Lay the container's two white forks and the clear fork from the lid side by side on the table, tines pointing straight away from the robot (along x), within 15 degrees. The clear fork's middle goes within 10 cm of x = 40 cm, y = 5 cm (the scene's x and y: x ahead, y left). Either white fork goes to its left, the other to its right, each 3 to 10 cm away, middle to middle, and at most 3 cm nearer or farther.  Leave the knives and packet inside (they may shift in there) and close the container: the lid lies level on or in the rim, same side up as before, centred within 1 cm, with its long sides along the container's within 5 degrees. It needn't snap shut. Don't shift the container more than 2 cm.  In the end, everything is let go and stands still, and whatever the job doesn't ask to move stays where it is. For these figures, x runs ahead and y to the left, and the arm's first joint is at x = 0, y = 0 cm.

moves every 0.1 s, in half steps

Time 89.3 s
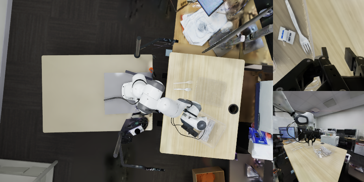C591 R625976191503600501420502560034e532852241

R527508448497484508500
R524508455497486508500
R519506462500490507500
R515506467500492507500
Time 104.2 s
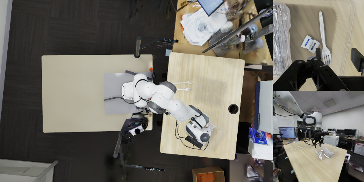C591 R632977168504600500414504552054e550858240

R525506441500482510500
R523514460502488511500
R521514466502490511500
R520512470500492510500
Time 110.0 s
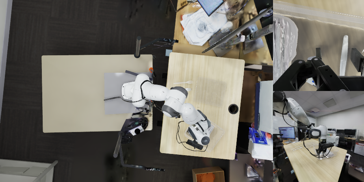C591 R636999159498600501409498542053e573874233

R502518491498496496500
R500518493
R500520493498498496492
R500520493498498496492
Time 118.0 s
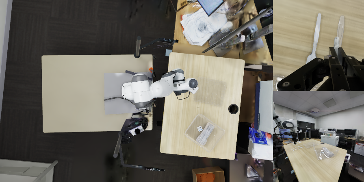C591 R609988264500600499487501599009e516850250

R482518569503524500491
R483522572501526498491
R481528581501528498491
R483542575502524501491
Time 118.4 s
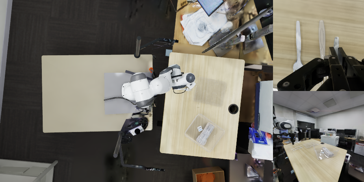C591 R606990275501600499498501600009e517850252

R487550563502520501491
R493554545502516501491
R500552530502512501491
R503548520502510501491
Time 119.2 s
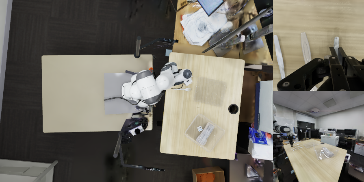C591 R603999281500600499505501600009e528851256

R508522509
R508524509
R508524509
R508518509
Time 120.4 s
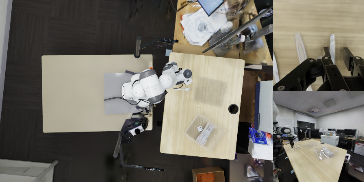C591 R604999282499600500507500600028e533852258

hold
hold
hold
hold
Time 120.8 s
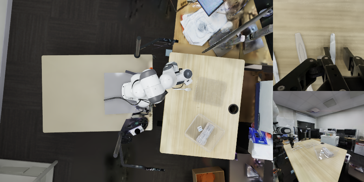C591 R604999282499600500507500600028e533852258

hold
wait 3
R505472494498494499537
R513446490498488499537
R535438474500472500534
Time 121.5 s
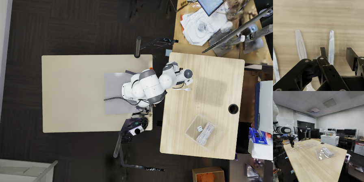C591 R606999282500600501505499600043e532852257

R552440459499458502526
R564450446499450502517
R569462442498444503509
R572470439495442504500
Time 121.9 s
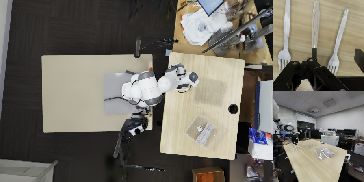C591 R615995277502600502482498598065e530851255

R574478439495440504500
R577484435495440504500
R580490435494440505500
R580496435494440505500
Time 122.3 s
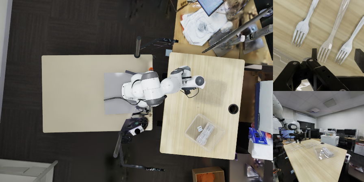C591 R626991269503600502455499589065e534852254

R581500436494440505500
R581504436494440505500
R581508436495440506500
R583512437495440506500
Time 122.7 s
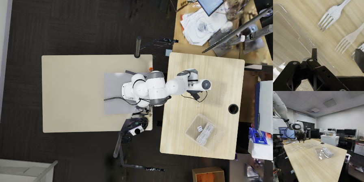C591 R638990261503600501432501573065e542854255

R584514439495442506500
R585518441498442506500
R581520446498444506500
R560518458500458507500
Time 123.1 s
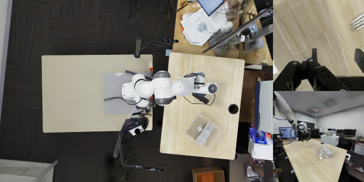C591 R649992254503600500414502552065e551857255

R553518463500462507500
R547516468501466506500
R546512470501468506500
R541512473501472506500
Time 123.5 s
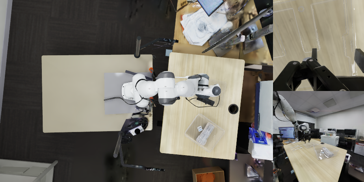C591 R656993249502600499407502537065e557861255

R534510478501476506500
R529510482502480504500
R524508485502482504500
R520506487504484505500
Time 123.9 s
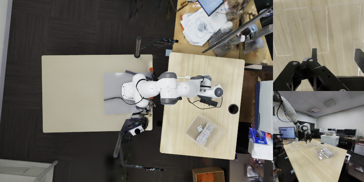C591 R660994247502600498404502529065e561863254

R518506486504484505500
R520506487504484505500
R516506489502486504500
R510506493502490504500
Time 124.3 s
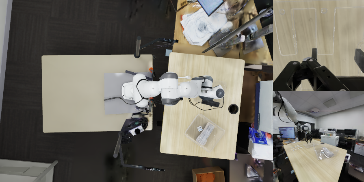C591 R663995245502600499403502523065e563864254

R505504496502494504500
R502502497504494505500
R501502498504496505500
R502502497
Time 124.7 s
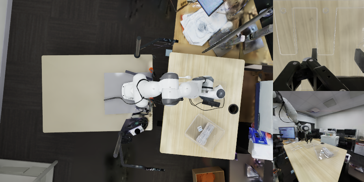C591 R663995245500600499402501521065e564864254

hold
hold
hold
hold
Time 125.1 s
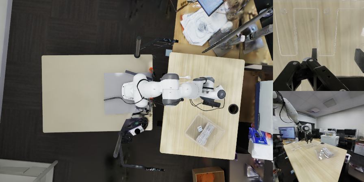C591 R663995245499600500402499521065e565865253

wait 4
R507514498
R515530497
R521544496
R524550495498502499500
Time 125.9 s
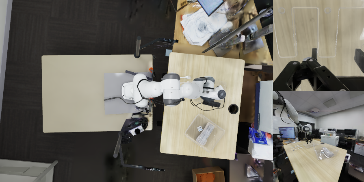C591 R664998245498600500402498521065e567866253

R525544494
R522538494
R519532495499502494500
R515524497499502494500
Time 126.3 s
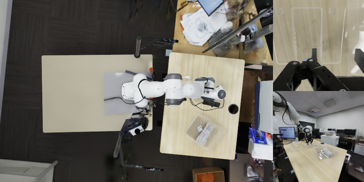C591 R665999244497600500402497522065e570869253

R515522497499500494500
R512520497498500493500
R512520497498500493500
R512516497499500494500
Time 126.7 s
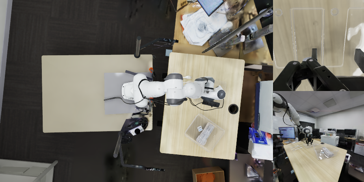C591 R665999244497600500403497522065e572871253

R511512498499500494500
R511508498499500494500
R513506500499500494500
R511508498499500494489
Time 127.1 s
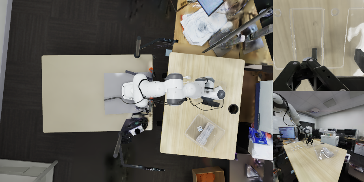C591 R665999244497600500403497522064e572871253

R511508498499500494489
R508508499499500494487
R500510500500500497495
R497510500498500499492
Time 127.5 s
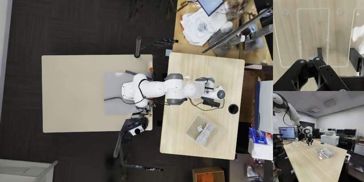C591 R667999244500600500403500522048e572871253

R494510501
R494510501500500500493
R494510501
R494510501500500500493
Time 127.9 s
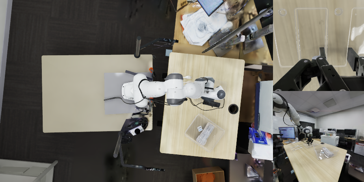C591 R667999244500600500403500522041e572871253

R493510500500500500495
R493510500499500502460
R493512500499500502464
R490508500499500502466
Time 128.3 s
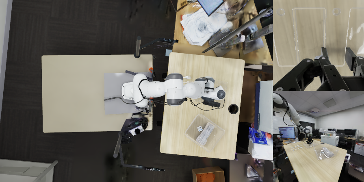C591 R668999244500600500403500522035e572870253

R490508500499500502466
R490508500499500502466
R490508500
R490508500
R490508500
R490508500
R490508500
R490508500
R490508500
R490508500
R490508500
R490508500
R490508500
R490508500
R490482500
R492456501
R493412500
R493370500
R489334492
R483318479
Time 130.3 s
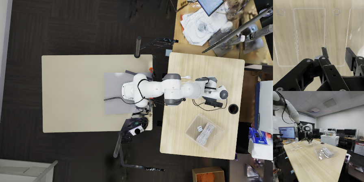C591 R669993245501600501402500522034e567867253

R480360477
R470386444496506502490
R461408413495508504490
R457434392496510505490
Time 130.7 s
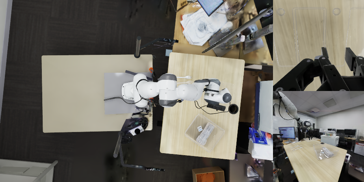C591 R668977238502600501403501525034e559861251

R454450385496510505490
R452464391496510505490
R460472427496506505490
R458476433496506505490
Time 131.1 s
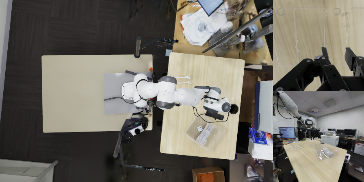C591 R665975222501600501405501530034e557860248

R458476430498508503490
R456474416499508504490
R459474431499506504490
R459474428500506503490
